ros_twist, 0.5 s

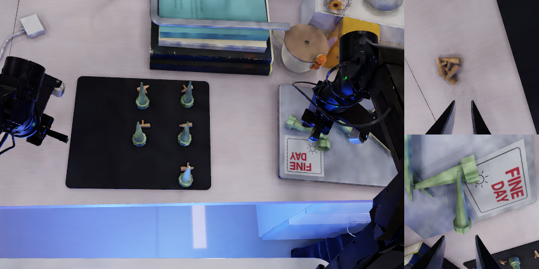R 361 -310 91, 7 13 -99, -89 47 0, 33. L 337 259 45, 28 10 -96, -34 -92 -20, 18. Camera 1 4 849, 38 -11 -92, -1 -99 11

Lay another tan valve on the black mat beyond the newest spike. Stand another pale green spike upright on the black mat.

right_twist: {linear: {x: 0.001, y: -0.001, z: 0.001}, angular: {x: 0.00, y: 0.00, z: 0.00}}
right_gripper: {position: 0.032}
left_twist: {linear: {x: 0.000, y: 0.000, z: 0.000}, angular: {x: -0.33, y: -0.15, z: 1.20}}
left_gripper: {position: 0.017}
